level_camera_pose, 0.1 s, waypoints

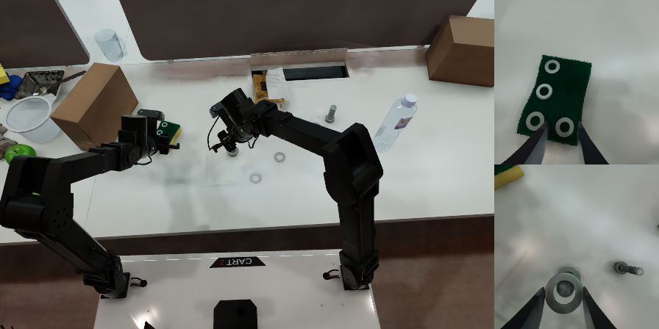R -59 742 518, -31 87 38, 78 0 62, 36. L -286 776 538, 10 72 68, 99 0 -15, 27. Camera 832, -2 87 50, 100 2 0
R485685380469587538578500562036 L429694385510572568599500485027

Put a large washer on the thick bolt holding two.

R485686380469587539578500563000 L428694384511573568599500484027
